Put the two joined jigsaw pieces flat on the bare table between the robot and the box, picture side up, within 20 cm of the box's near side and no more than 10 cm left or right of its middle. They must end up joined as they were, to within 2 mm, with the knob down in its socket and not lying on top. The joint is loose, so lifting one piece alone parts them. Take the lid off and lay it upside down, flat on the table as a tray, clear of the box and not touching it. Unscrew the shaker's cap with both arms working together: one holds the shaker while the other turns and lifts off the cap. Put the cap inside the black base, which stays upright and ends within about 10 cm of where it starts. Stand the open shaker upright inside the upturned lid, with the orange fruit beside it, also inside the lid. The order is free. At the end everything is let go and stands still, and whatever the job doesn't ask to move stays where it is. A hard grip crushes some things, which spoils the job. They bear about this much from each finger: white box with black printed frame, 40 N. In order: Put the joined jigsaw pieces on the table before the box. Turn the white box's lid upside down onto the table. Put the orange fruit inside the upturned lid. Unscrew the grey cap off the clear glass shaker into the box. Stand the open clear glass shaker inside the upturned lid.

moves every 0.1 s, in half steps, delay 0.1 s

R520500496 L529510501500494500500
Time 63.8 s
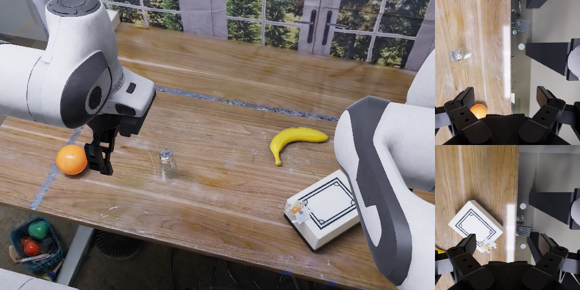C553 R573673347501600500478500403085e544590232 L451677374499600498476498403085e422590261

R539500491 L557520500500488500500
R559500487 L584530501500482500500
R553500488 L573530499498486500500
R559500487 L575536500498484500493
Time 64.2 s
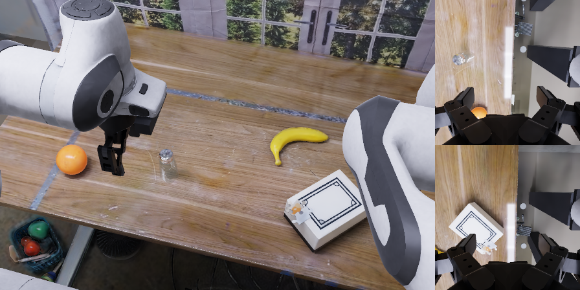C553 R576673347500600500476500403085e544590232 L457678374499600500480499402085e423590262

R563500486 L580538502498482498493
R570502485 L590540502498478498495
R559502487 L571532501498484498500
R541504492 L575532500498484500500
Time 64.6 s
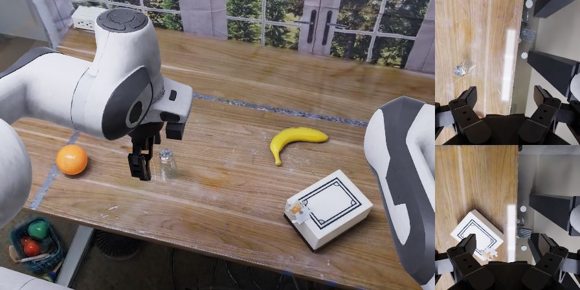C553 R583673345500600501476501403085e544590232 L468682374499600500488500401078e425588266

R524504498 L582530503498482498500
R516504499 L594534503498478498500
R514502501 L576528502498482498500
R514502501 L578532502496482499493
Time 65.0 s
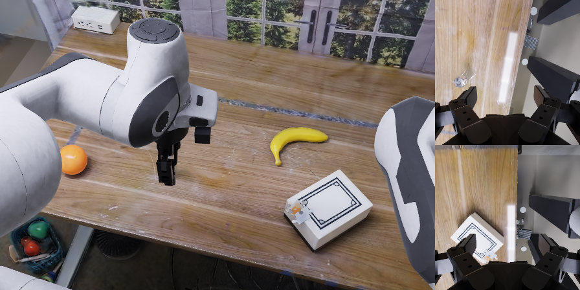C553 R586673344500600501476501403085e544590233 L478686374499600501496501400078e428586271

R514502501 L582534503496480499493
R510502500 L594536503496478499495
R506502501 L578530502496484499500
L582532501496484499500
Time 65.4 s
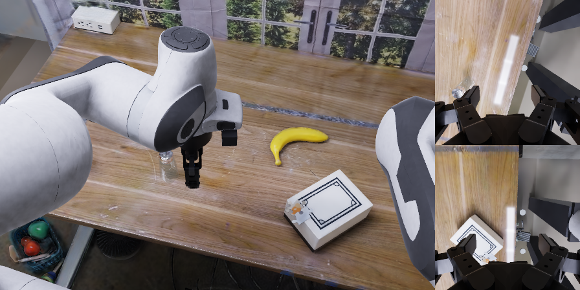C553 R587673344501600500478500403085e544590233 L488690374499600501504501400071e432584278

L586534502498482498500
L596538503498478498500
L577532500496484499500
L580534502496482499493
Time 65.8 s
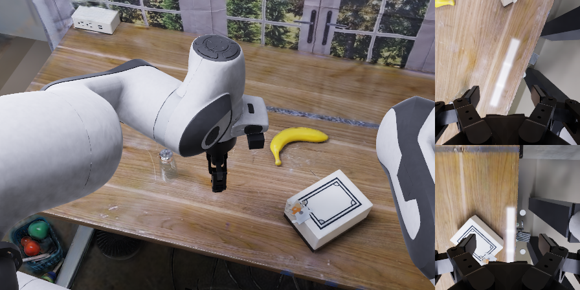C553 R588673344501600500478500403085e544590234 L499694374499600501512501401071e436583285

L582536505496482499493
L592538505498478500495
L572532505498484500500
L576536506498484500500
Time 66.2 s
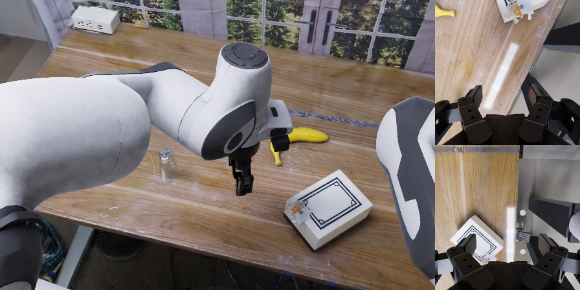C553 R588673344501600500478500403085e544590234 L510697374500600500520500402064e440583293

L581536508498482500500
L591540508498480502500
L574534505498484500500
L578538504498484500500
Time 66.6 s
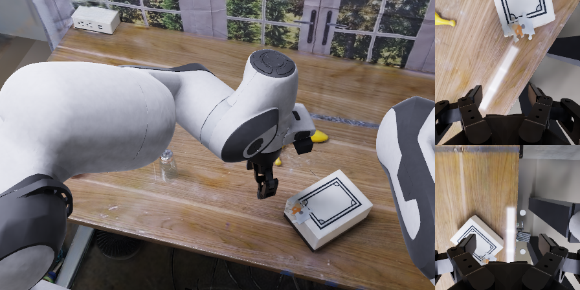C553 R588673344501600500478500403085e544590234 L520701374500600501528501404064e444583301

L582540505498482500500
L592542505498480500500
L576536504498484500500
L580544504496484501500
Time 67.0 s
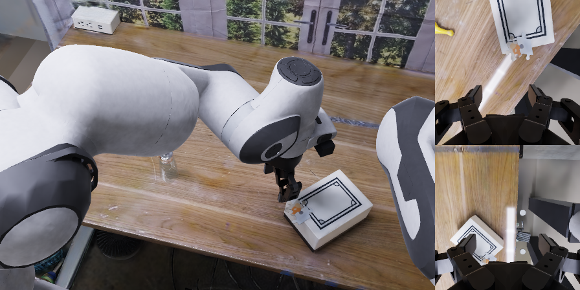C553 R588673344501600500478500403085e544590234 L531705375500600501536501407064e448585311

L580550506498482500500
L584554505498482500500
L572548503498484498500
L552554505498486498500
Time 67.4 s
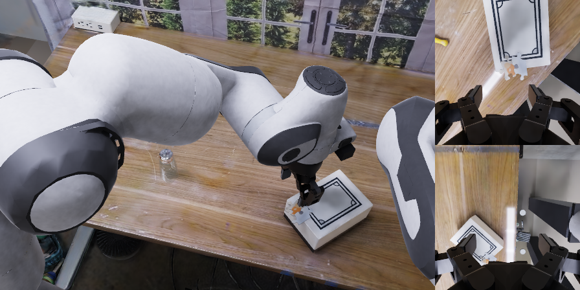C553 R588673344501600500478500403085e544590234 L541710374500600501543501410064e453589319

L534554506498486500500
L522554508498488500500
L518550507500490500500
L515542505500492500500
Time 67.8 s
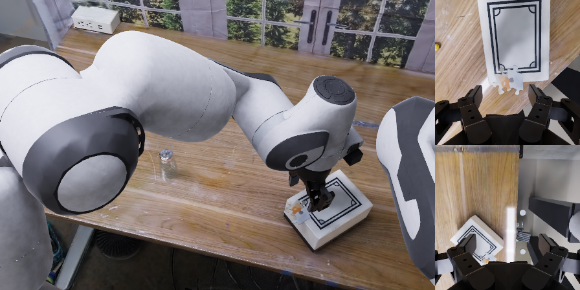C553 R588673344501600500478500403085e544590234 L545716375500600500548500412064e456592326

L513536504500492502500
L513532502500494502500
L513530502500494500500
L513530502500494500500
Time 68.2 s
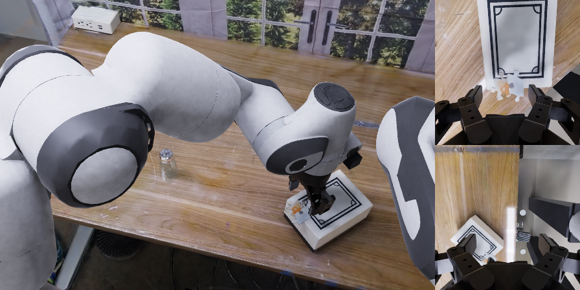C553 R588673344501600500478500403085e544590234 L546721375500600499551499414064e458594328

L511528504500494500500
L511524504
L509518504
L509514502
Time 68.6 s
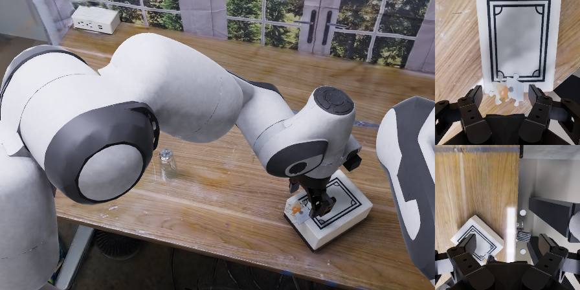C553 R588673344501600500478500403085e544590233 L547723375500600499552499415064e459595330

L509510502
L507510503
L507510503
L506510501
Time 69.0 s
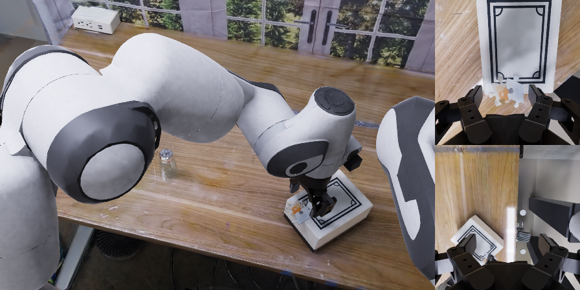C553 R588673344501600500478500403085e544590233 L547723375500600499553499415064e460596330

L504508501
L502504500
hold
hold
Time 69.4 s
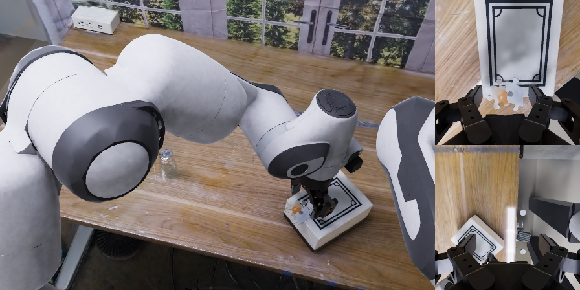C553 R588673344501600500478500403085e544590233 L548725375500600499553499415064e460596331

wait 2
L500504498
L502510498502498500500
L504516497502496500500
L503516495
L501518494
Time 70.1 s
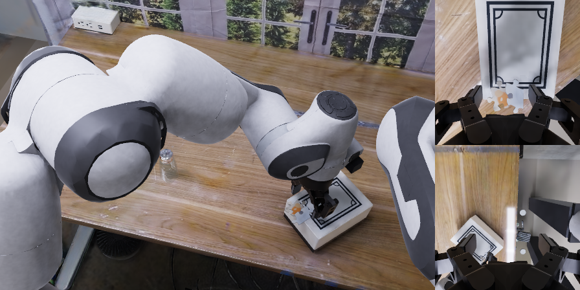C553 R588673344501600500478500403085e544590233 L548726375500600500554500416064e461597331

L497518494
L497516496
L496512499
L495508497
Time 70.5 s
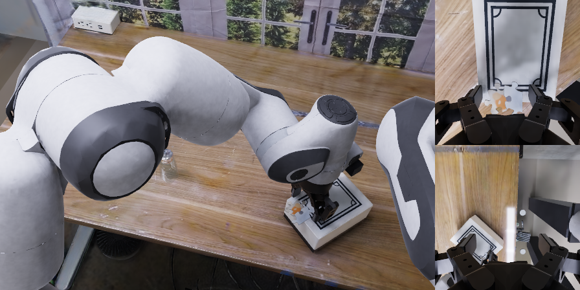C553 R588673344501600500478500403085e544590233 L549728375500600500555500416064e462598332

L497504496
L497502496
L497502496
L495502497
L496502499
L496502499
L496502499
hold
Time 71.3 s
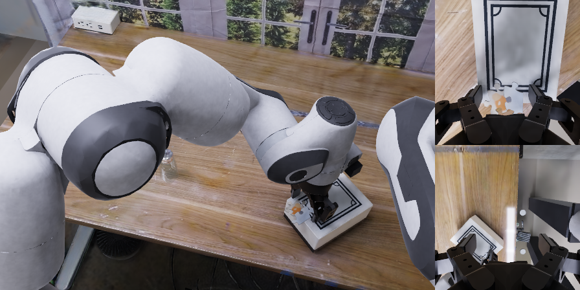C553 R588673344501600500478500403085e544590233 L548728375500600500555500416064e462598332

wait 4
L500502500
L500506500
L500506500
L500504500
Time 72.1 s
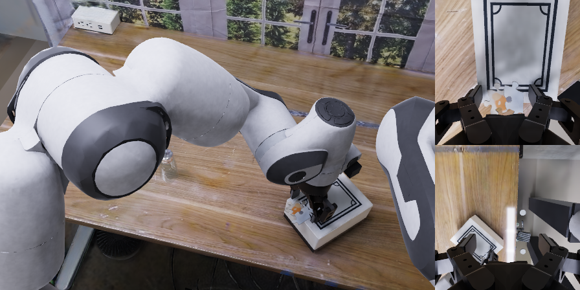C553 R588673344501600500478500403085e544590233 L548729375500600500555500416064e462598332

L502504500500500500472
L502502500500500500472
L502502500500500500475
L498506502498498502485
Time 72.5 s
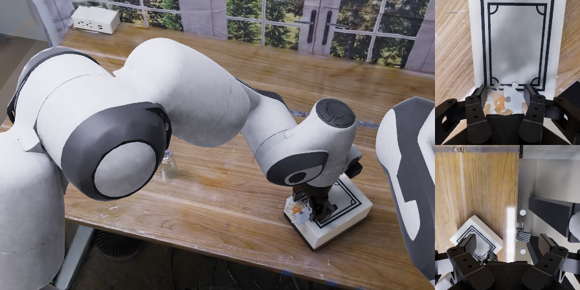C553 R587673344501600500478500403085e544590233 L549728374501600501554500416049e462598332

L494508503498498502489
L494508503498498502489
L496508503498500502489
L496508503
